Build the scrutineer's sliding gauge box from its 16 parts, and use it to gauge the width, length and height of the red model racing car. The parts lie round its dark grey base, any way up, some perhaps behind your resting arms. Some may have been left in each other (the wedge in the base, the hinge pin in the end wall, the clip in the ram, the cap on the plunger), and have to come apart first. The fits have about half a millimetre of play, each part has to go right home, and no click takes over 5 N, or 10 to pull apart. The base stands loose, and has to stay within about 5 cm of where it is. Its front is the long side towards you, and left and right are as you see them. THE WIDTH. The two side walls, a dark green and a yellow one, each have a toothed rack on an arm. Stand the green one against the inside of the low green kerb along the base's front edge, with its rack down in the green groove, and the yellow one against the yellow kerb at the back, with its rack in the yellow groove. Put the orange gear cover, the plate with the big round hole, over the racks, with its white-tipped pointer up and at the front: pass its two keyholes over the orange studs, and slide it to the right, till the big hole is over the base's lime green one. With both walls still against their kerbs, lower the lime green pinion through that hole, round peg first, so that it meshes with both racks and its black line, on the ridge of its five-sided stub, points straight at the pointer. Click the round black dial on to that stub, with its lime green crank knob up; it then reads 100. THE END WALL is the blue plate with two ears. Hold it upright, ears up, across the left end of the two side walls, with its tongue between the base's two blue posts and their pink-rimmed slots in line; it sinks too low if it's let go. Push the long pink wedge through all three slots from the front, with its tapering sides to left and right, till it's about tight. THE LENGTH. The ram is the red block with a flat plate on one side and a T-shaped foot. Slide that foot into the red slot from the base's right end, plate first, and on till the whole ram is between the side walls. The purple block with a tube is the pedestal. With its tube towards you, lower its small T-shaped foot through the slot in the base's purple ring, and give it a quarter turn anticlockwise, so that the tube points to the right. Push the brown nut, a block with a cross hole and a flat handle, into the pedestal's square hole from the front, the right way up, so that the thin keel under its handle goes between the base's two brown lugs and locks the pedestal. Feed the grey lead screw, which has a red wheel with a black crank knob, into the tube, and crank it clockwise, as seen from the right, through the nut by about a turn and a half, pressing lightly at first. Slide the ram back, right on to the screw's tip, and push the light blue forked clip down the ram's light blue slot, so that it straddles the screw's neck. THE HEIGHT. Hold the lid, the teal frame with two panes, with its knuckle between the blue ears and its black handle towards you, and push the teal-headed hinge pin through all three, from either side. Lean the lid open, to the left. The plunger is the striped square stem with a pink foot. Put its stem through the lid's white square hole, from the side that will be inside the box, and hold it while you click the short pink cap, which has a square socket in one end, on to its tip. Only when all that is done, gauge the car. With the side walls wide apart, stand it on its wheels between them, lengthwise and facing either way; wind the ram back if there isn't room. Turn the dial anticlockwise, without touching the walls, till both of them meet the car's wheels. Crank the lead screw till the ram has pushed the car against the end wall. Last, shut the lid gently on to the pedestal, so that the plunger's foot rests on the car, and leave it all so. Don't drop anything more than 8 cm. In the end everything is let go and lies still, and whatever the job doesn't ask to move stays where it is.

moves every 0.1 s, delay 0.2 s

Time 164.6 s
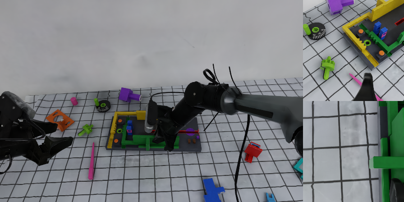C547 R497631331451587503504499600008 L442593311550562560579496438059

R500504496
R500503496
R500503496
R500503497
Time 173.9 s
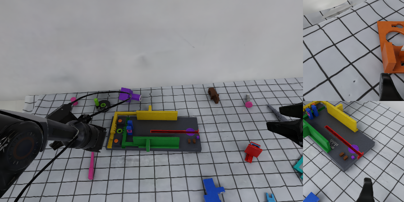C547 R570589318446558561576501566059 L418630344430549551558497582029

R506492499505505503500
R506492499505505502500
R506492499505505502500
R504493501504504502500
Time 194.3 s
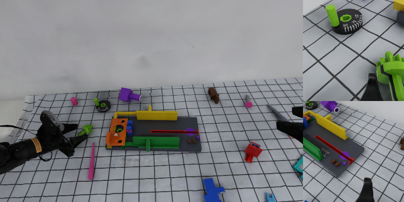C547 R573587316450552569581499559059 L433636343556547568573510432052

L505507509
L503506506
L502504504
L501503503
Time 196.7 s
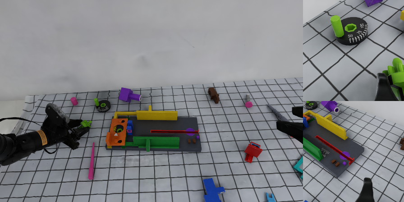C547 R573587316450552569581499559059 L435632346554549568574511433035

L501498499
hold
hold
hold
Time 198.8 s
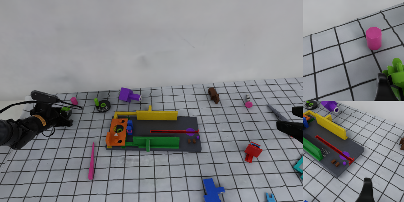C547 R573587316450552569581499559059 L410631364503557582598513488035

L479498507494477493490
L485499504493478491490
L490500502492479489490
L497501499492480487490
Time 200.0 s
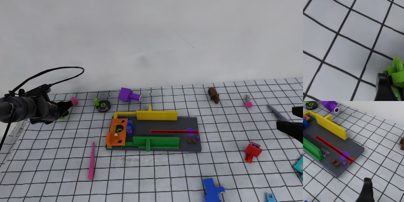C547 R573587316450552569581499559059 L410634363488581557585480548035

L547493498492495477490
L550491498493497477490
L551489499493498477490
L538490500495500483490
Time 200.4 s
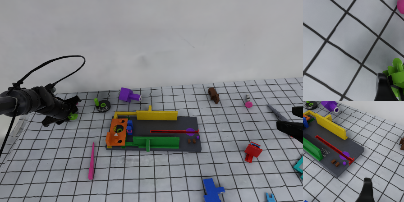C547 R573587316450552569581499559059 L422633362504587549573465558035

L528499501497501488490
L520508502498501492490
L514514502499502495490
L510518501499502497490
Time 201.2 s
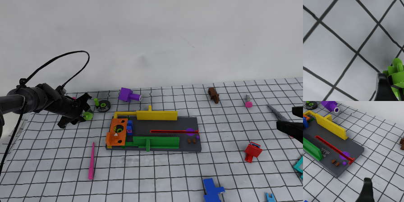C547 R573587316450552569581499559059 L433635363518587546565454561035

L504505500
L504505500
L504505500499502499517
L504504500499501499517
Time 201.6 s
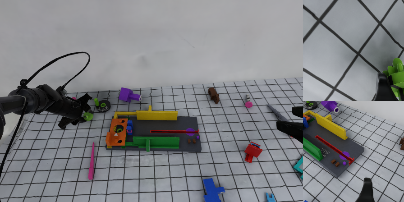C547 R573587316450552569581499559059 L433636363518587546565454561035

L503502500499501500514
L502500500
hold
hold
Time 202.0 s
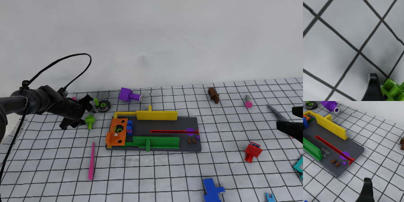C547 R573587316450552569581499559059 L434637363519587545565454561050

L498496498
L497494496
L495485491
L493475488
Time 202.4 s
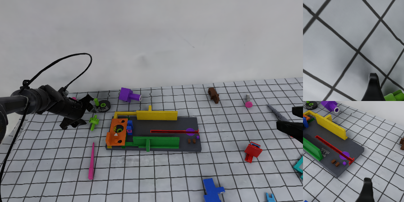C547 R573587316450552569581499559059 L434637362519588544566455560050

L493474487
L492478487
L494488490
L495494493
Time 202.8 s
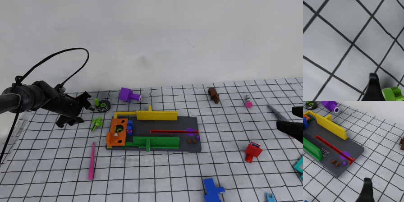C547 R573587316450552569581499559059 L433630360520587545566454559050

L496497495
L496497495
L496497496
L496497496
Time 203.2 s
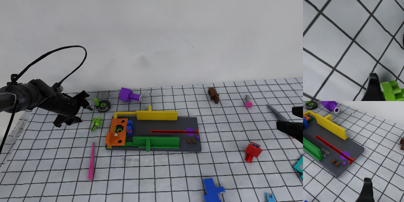C547 R573587316450552569581499559059 L433629359520587545566455560050

L497498497
L498499498
hold
hold
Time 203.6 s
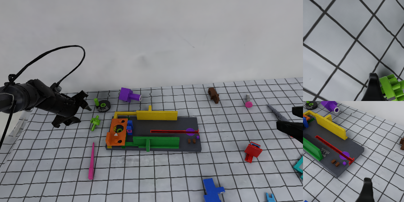C547 R573587316450552569581499559059 L432628358519587545566455560050

hold
hold
hold
hold
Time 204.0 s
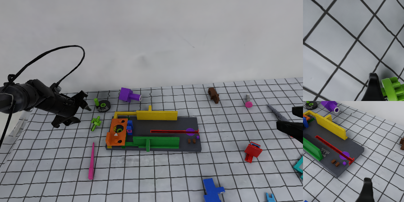C547 R573587316450552569581499559059 L432628358519587545566455560050

L499499499501502502500
L497499499502503504500
L492497497504507510491
L488494497506511515491
L485492498508513519487
L485491499509514520491
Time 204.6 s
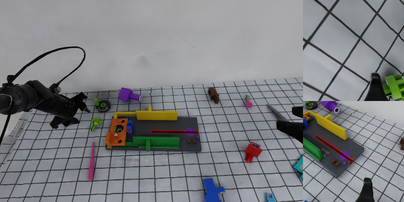C547 R573587316450552569581499559059 L431628356516588545572459556042

L486490500509515520491
L487489500508516520495
L489490500508516520500
L490491500507516520500
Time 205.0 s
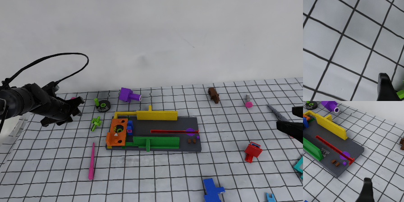C547 R573587316450552569581499559059 L425625354505586551588473538030

L491493501507517520500
L493495501506517519500
L494497502506518519500
L496498502505518519500
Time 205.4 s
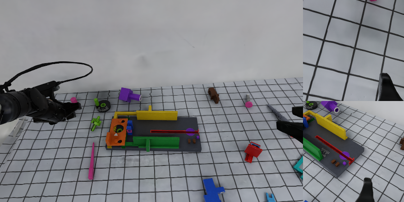C547 R573587316450552569581499559059 L422624352498584554597488523030

L497498503505518519500
L499497503505518519500
L500497503505519518500
L502497504505520518500
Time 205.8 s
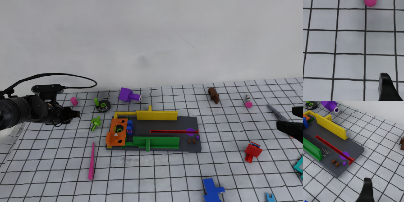C547 R573587316450552569581499559059 L420625351492581558600506504030

L503496504505520518500
L504496504505519517500
L506496503505520517500
L507496503505520517500
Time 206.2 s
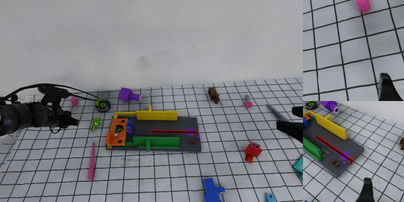C547 R573587316450552569581499559059 L420625350490578562595525484030

L509496503505521517500
L510496503505521516500
L512495503505521516500
L514495502505521515500
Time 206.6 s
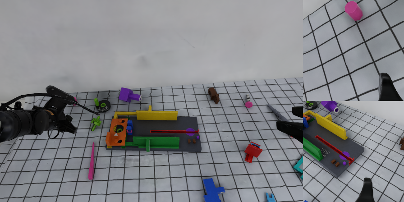C547 R573587316450552569581499559059 L421625349491575566584542465030

L516496501505521515500
L517496501505521514500
L518497500505522514500
L519497500506522514500
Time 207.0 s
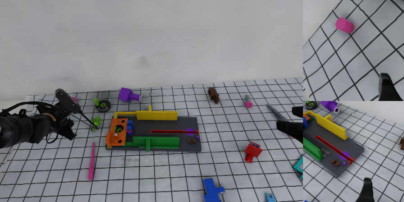C547 R573587316450552569581499559059 L424625348495571570564556448030

L521497499506523513500
L521497499506521512500
L517496500505516508500
L515497500504513507500
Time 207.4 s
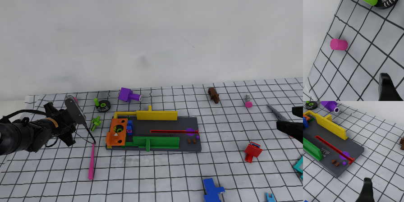C547 R573587316450552569581499559059 L427626346501568573545565439030

L514497500504511505500
L514497499503511505500
L515497499503512505500
L515498499503511505500
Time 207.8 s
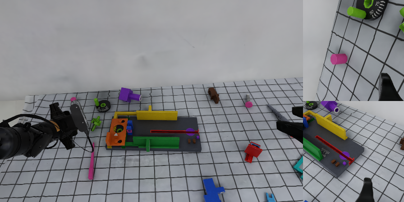C547 R573587316450552569581499559059 L430626345504567574533569436030

L515498499504511504500
L512498500503508503500
L509497502503505501500
L507497503502503500500
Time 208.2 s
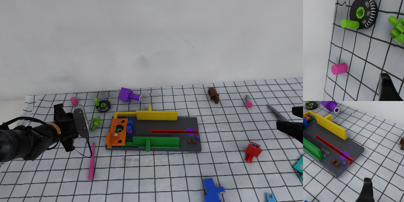C547 R573587316450552569581499559059 L432626344508566574521572434030

L507497503502502499500
L506497503
L506497503
L505498502
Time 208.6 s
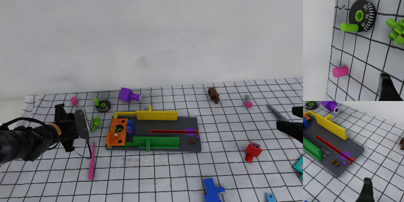C547 R573587316450552570581499559059 L433626344509566575520572434030

L504499501
L502500501
hold
hold
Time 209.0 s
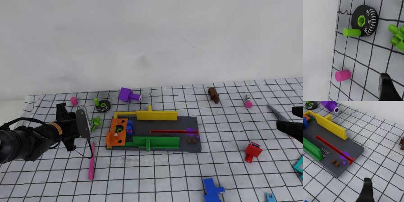C547 R573587316450552570581499559059 L434625344511565576520573435030

hold
L499501500499498497500
L500501500499497495500
L501500501498493489505
L501500502498491484505
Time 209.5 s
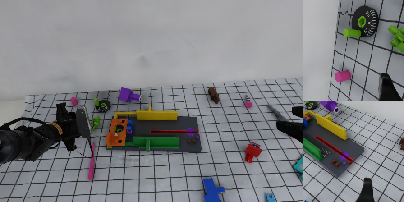C547 R573587316450552570581499559059 L434625344511565575524572435030

L502500502497489481507
L503500503496489479505
L501501503495488479507
L500501504495487479505
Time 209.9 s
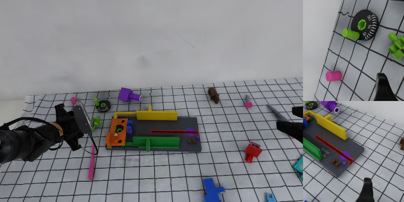C547 R573587316450552570581499559059 L437625344516565575545562436039

L500502503494487480507
L500502503494487480505
L499503502493487480507
L499503502493487480505
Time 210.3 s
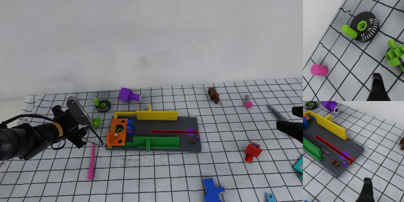C547 R573587316450552570581499559059 L438625344519565573564548441046

L499503501492487480505
L499503501492487480500
L498504501492487481500
L498505500491487482500
